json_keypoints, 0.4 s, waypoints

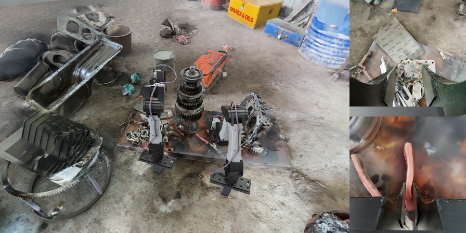R 335 -58 24, 69 38 -61, 48 -88 0, 13. L 429 378 246, 67 50 -55, 57 -82 -4, 45. Camera -552 -68 1095, 67 21 -72, 31 -95 1
{"right": {"points": [251.6, -104.3, 96.8, 326.9, -43.9, 23.7, 342.9, -73.0, 23.7]}, "left": {"points": [348.5, 318.6, 311.7, 447.9, 351.9, 245.0, 410.6, 404.9, 247.5]}}

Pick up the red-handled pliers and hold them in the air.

{"right": {"points": [231.1, -111.0, 174.8, 311.1, -55.9, 103.6, 320.7, -73.5, 103.7]}, "left": {"points": [326.2, 291.7, 423.4, 432.8, 311.1, 366.1, 412.8, 357.1, 366.4]}}
